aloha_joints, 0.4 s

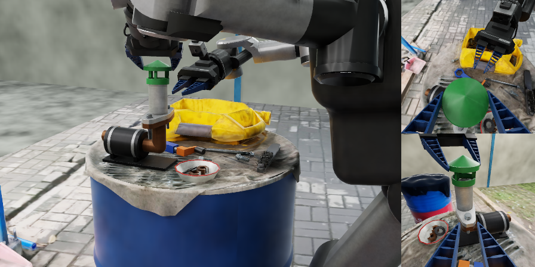R joints -55 -57 47 -59 27 -71 -8, 473 -102 170, 10 97 -21, 100 -10 0, 27. L joints -92 66 -69 -97 -67 -44 -71, 476 5 253, 31 -69 -65, -92 -40 -1, 70. Camera -121 973 430, 42 -86 -29, -90 -44 0
[-1.611, 1.157, -1.204, -1.694, -1.162, -0.761, -1.236, 0.69, -0.964, -0.992, 0.818, -1.030, 0.463, -1.234, -0.131, 0.27]

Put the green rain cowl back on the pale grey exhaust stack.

[-1.488, 1.207, -1.171, -1.763, -1.140, -0.628, -1.165, 0.29, -0.964, -0.992, 0.818, -1.030, 0.463, -1.234, -0.131, 0.28]
